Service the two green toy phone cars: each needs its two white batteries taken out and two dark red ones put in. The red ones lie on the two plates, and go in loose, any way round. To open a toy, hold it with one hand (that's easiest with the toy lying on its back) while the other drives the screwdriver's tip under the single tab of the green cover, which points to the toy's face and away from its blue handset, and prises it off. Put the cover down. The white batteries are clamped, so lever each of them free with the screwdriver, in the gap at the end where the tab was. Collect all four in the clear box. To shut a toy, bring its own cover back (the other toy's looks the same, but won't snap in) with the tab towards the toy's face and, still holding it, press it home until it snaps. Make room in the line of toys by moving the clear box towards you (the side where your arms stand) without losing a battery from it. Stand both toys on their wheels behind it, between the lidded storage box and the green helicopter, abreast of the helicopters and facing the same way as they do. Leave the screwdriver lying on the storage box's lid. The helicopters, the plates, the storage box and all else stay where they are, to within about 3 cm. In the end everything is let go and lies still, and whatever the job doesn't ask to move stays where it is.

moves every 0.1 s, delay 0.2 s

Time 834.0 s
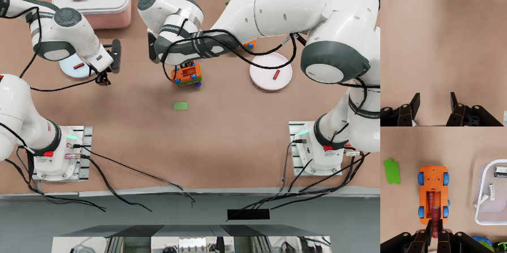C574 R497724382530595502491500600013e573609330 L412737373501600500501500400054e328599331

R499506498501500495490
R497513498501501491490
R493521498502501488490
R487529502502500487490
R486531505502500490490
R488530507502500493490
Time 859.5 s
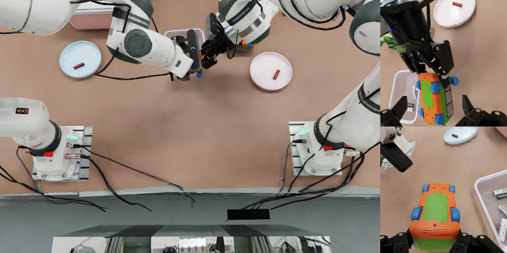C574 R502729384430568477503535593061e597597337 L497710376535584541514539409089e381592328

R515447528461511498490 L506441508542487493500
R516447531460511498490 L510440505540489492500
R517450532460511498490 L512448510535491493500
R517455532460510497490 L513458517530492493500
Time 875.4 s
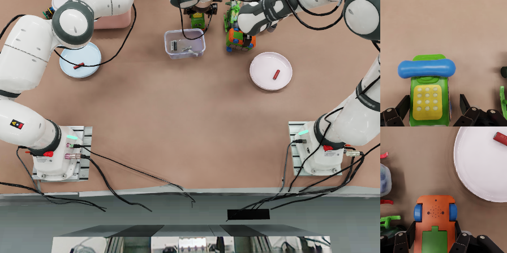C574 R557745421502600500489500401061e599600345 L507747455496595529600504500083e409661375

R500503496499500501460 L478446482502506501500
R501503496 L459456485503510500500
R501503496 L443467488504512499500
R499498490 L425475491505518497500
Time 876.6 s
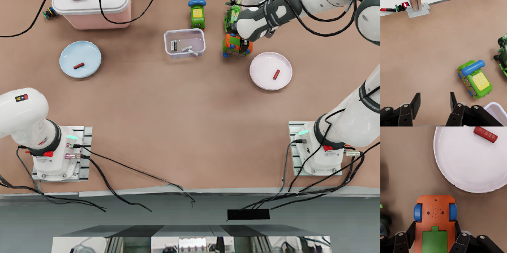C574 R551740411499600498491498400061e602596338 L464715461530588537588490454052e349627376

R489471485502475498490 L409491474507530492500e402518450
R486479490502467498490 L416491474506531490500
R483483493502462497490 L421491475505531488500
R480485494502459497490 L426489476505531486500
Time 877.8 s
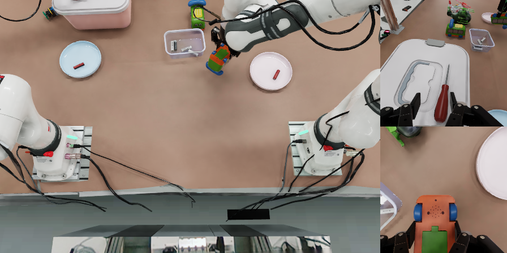C574 R530728393497600498582502442061e605593330 L376709460573568511519496402052e288660339

R472495502503457496490 L488490492502511498500e503488503
R472496502503457496490 L500491492501507499500e503483502
R471497502503457496490 L505494491499505500500
R471498502503456497490 L507498489498503503500
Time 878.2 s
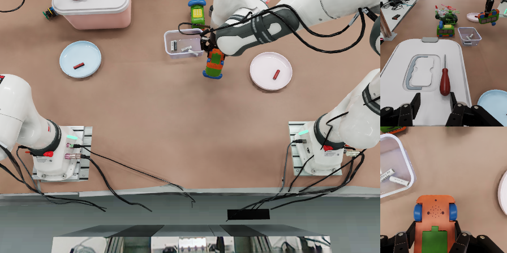C574 R522729390497600498599503483061e601594331 L366707461577563505506500400052e288662340

R471498502503456497490 L506499487498503504500
R471499502503457497490 L505499487498502505500
R471499502503457496490e486511515 L504499487498502505500e502473496
R470500501504457496490e486511516 L503499488498502505500e502472496
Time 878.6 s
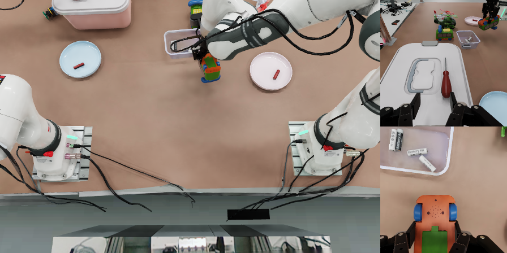C574 R514730386496600498596504528061e596596332 L366706461579561504504501400052e288662341

R470500502503457497490 L501500489499501505500
R471501505503457498490 L500501493500500504500
R472502507503458497490 L500501496
R472503507504458497490
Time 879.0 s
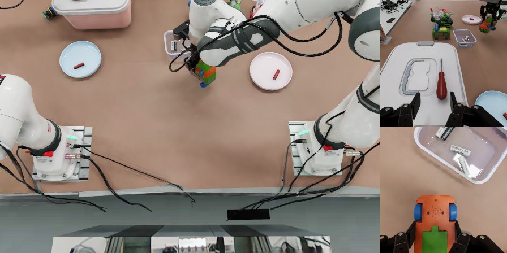C574 R505732382497600498574504567061e592599335 L367706459577563501502499400052e289657341

R471504506504458497490
R473504506503462498490 Le499501498
R475504507503465498490 L501498502e500501500
R480503510503471498490 L502498502
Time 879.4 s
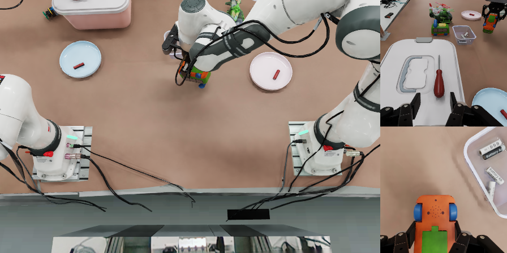C574 R497735379497600498539503592061e587602338 L367706458576566501502499400052e289654340

R483501511503475497490 L502498502
R487498513503482497490 L502498501
R490496513503487498490 L502498501
R494494515503492498490 L501498501
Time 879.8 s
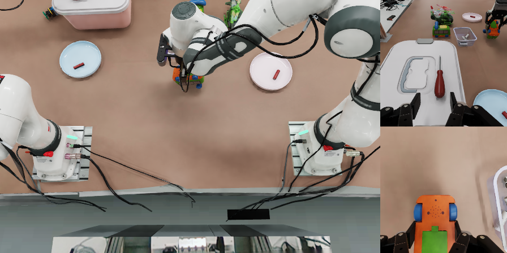C574 R491739376497600498510503599061e584606341 L367707458577564502503499400052e289654339

R497493516503495498490 L501498501
R498492516503497498490 L501498501
R499491516503498498490 L501498501
R499491515503499498490
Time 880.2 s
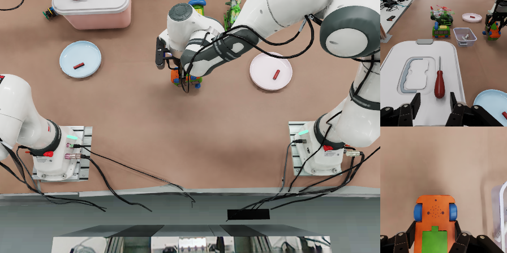C574 R489740376497600497502503600061e582607342 L367706458577564502503500400052e289654339

R499492515503499498490
R499493513503500498490
R499496509
R499499504
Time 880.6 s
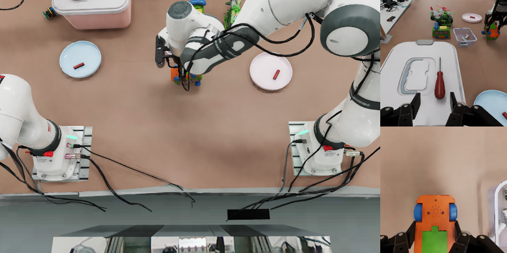C574 R489738378498600499500501600061e583607342 L367706458577564502503500400052e289654339

hold
R500501498
R500501498
hold
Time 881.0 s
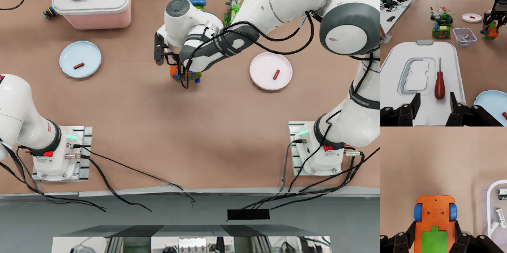C574 R489737380499600500500500600061e583607343 L367706458577564502503500400052e289654339

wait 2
R501507500500501500490 L505506500
R501515501500502500490 L511511498
R501519501500503500490 L519517497
R500521502 L525523496
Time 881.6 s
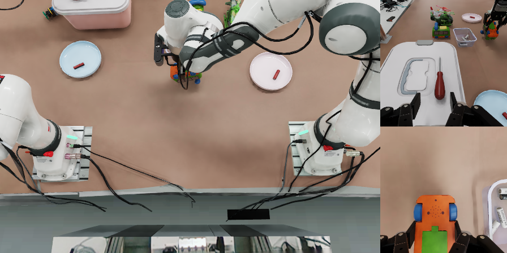C574 R489738380499600500501500600061e582608343 L368706458577564502502500400052e289654340

R498519503 L525523495
R498515504 L522521495
R497509504 L517518496
R497504504 L514516497e500502502
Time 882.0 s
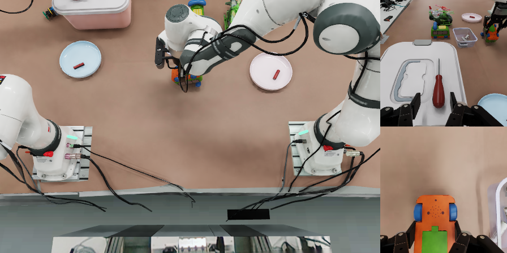C574 R489743379500600499503501600061e581610345 L374711457577563501502499400052e290655341

R498503504502500501517 L512515498e500502502
R498502504502500501517 L512515498
R498502503502500501517 L509511498
R498502502501500501512 L505508498
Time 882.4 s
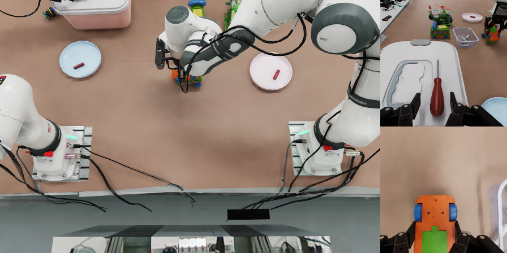C574 R489745379500600499504501600063e580610345 L378714457578563501502499400052e290655343

R499502501 L503506498
R500502500 L501506498
R501492500 L501506498500499502460
R501482499 L501506498500499502460
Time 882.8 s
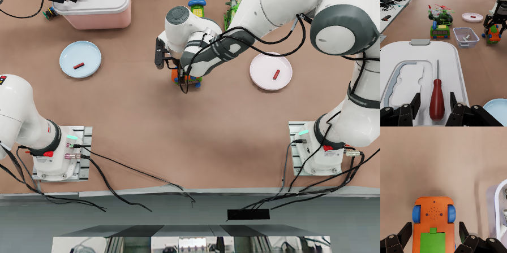C574 R489745380499600501504499600078e580610345 L379715457578563501502499400052e290655343

R502466499497500502511 L501505498500499502460
R504451497493500503511 L501504498500499502467
R511445494484499507510 L500502498500499502477
R516445491476497511500 L499502498500500502477
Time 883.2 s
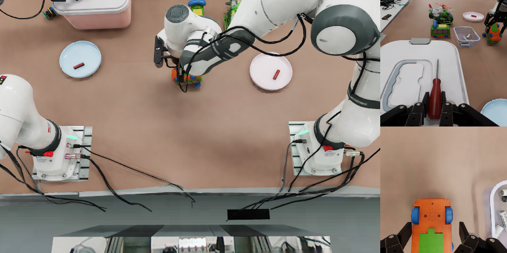C574 R487742381498600501504499600083e581609345 L380716457577563502503499400024e290655343

R523450492472494520500 L498502498500500501477
R529457492471493526500 L498502498
R535470490479494532500 L498493497
R538480487487495534500 L498483497
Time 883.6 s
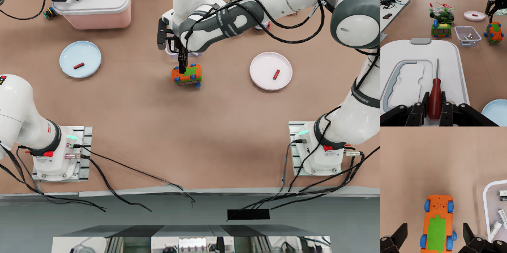C574 R489727382486597480501520598089e590604345 L380716457577564502503499400023e290655343

R537495486502500534500 L503474492
R535505485512505531500 L507465488499501501490
R530508485514505520500 L506470488
R530512486517508514500 L512481480497502501490
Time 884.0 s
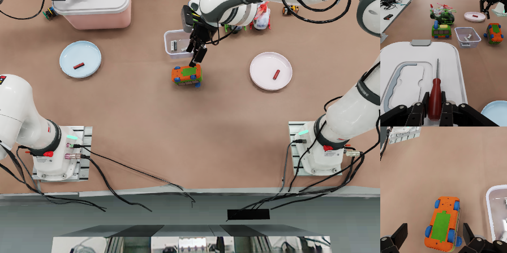C574 R496723383453581466489532594089e601600346 L381713457577564503504500400023e290655342

R522510490517510513500 L517492472496502501490
R518508493515508510500 L515496476496501500490
R518510495514508508500 L524500467496501499490
R515509498514509507500 L532504460496500499490
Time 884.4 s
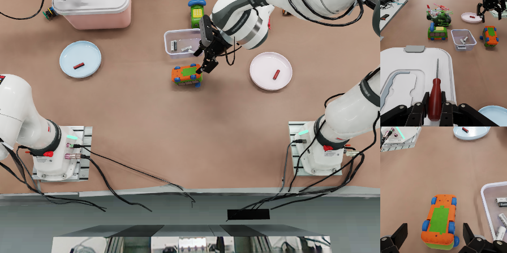C574 R501728380436575483493516598089e604596341 L385710451576566500503498400023e290652340

R511507499512508507500 L543509446495500499490
R509506499510506505500 L551514436495500500490
R505503498506504503500 L554517431494500501490e501478487
R502500498504502502500 L554518430494500502490e504475491
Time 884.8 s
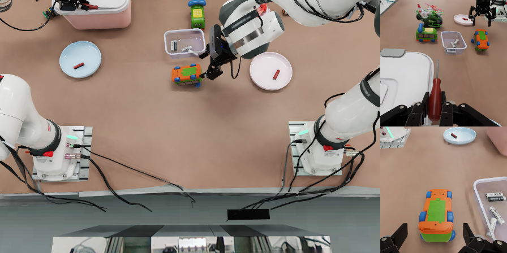C574 R505732380430572498502504600089e603596340 L395713438576565496501492400023e289651337

R501499498 L552519432494500503490
R500498498 L551520434495500503490
R500498498 L550520436495500503490
R500498498 L551520437495500503490
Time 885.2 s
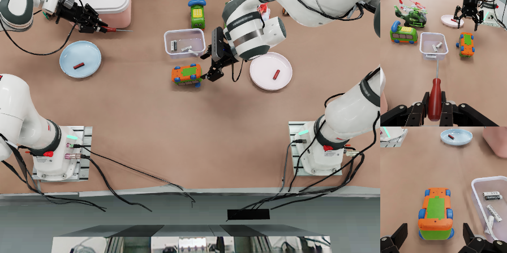C574 R506733380430571502503501600089e603596340 L414719415576564490500484401023e289648335

R501498498 L549519444495500503490
R501498498 L546518450496500503490
R501498498 L538515462497500503490
R501498498 L532514471498500503490
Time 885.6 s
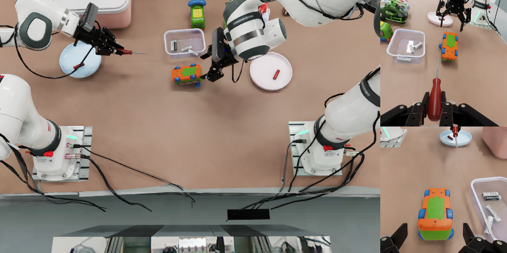C574 R506733380429570503504500600089e603596340 L430725393576563485499477403023e291643338

R500498498 L522510483500500503490
R500498499 L515508491501500503490
R501498500 L508505500502500503490
R501498500e498498493 L503503506502500502490
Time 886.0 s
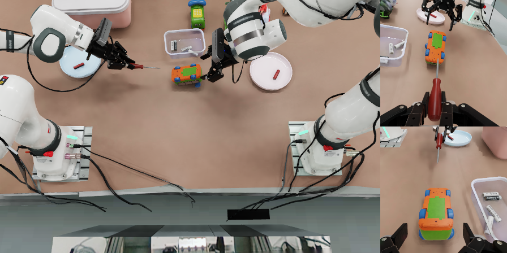C574 R506733379429570503504500600089e603596340 L440729381575563481499473404023e297640346

R501498501e498498493 L501501509
R501498501 L501500510
R500497500 L502500510
R500498500 L502499510
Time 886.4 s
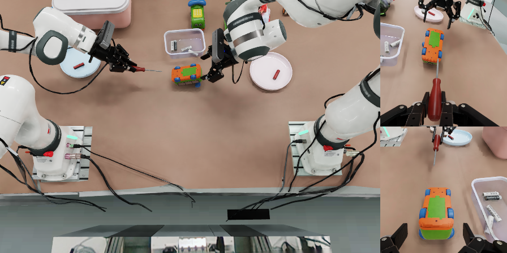C574 R506733379429571503504499600089e603596339 L441730379574564480499472404023e298638348

L502500510
L502500508
L502500507
L502500505
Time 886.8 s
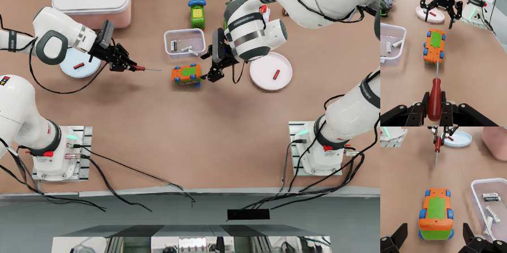C574 R506732380429570503503499600089e603596338 L441730380575564482499473404023e299638348

L501499503
hold
hold
hold
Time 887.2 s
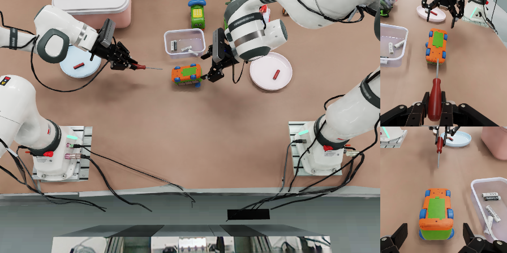C574 R506732379429570503504499600089e603596338 L441730382574565482499475403023e300637349

hold
hold
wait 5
L499499498
L500499498
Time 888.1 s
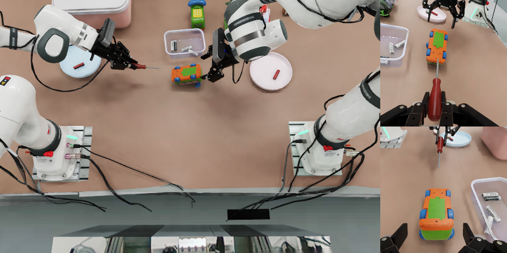C574 R506732379429570503504499600089e603596338 L441730382574565482500474403023e300637349

L500500497
L500500497
L500500497
L500500498
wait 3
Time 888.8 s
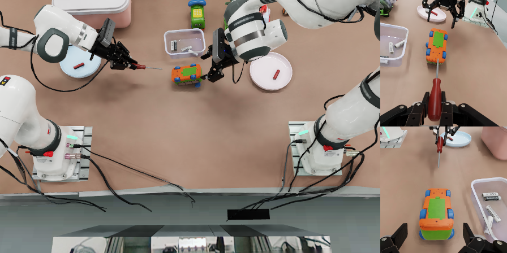C574 R506732379429570503504499600089e603596338 L441730382574565482499474403023e300637349

hold
R496508500
R492516500500499501500
R488526501
R483533502
R481535504
R481534505500500502500e473523525
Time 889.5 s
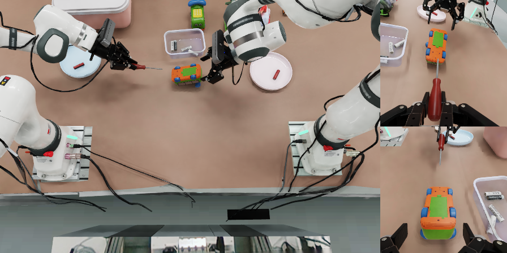C574 R506735378429570502503500600089e601597340 L441730382574565482499474403023e300637349

R483529506e473519516 L505501499
R485523505 L510503499500500501490
R487513503 L516505498
R490506503 L520507499
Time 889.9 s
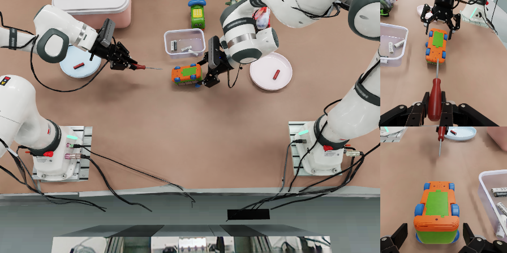C574 R502744379428569501502501600089e596602347 L441730382574565482499474403023e300637349

R493502505e489502494 L523509501501498502490
R496502506e490501492 L522512504501497502490
R496501505502501501460 L521513507501497503490e531491529
R495499502501502501460 L519514509501497504490
